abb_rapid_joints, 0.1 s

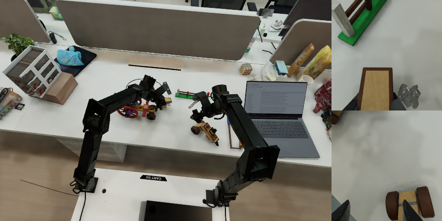R joints 9 93 77 -54 -25 -19, 345 -173 133, 20 47 -86, 57 -77 -29, 54. L joints -26 128 100 -25 26 30, 473 -8 55, 28 -63 -72, -91 -42 2, 31. Camera -101 -41 888, 52 3 -85, 9 -100 2
T_ROB_R: MoveAbsJ [9.5,92.8,76.8,-54.3,-25.2,-19.3], vmax, fine, tool0;
T_ROB_R: g_MoveTo 53.5;
T_ROB_L: MoveAbsJ [-26.0,128.4,100.5,-24.9,25.6,30.3], vmax, fine, tool0;
T_ROB_L: g_MoveTo 31.0;

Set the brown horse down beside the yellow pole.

T_ROB_R: MoveAbsJ [10.0,92.9,80.0,-59.6,-21.5,-0.1], vmax, fine, tool0;
T_ROB_R: g_MoveTo 53.0;
T_ROB_L: MoveAbsJ [-26.4,127.8,101.0,-24.4,25.2,30.2], vmax, fine, tool0;
T_ROB_L: g_MoveTo 0.0;
